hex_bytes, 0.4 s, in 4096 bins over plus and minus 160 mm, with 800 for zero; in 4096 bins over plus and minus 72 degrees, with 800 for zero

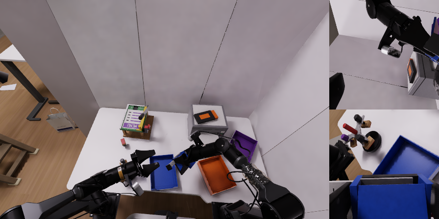R 94 749 293, -73 68 6, 55 52 66, 80. L -32 651 243, 93 -9 35, 14 98 -13, 100. Camera 972, 1 79 62, 100 -2 0

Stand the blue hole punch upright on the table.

67AA229E67A860947C9B98008047FF800800800000
